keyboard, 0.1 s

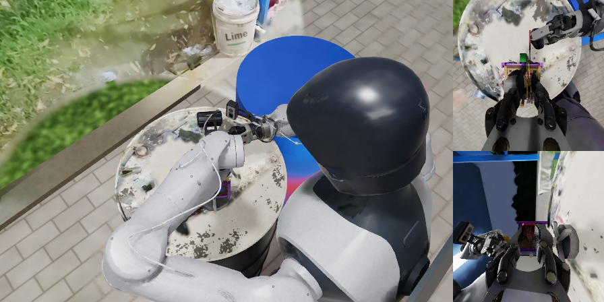R -24 1057 671, -93 -4 -37, -3 100 -4, 22. L -25 972 573, -7 87 49, 99 1 12, 8. Camera 1192, 0 86 52, 100 0 0

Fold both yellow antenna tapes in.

R> x22 L> x1
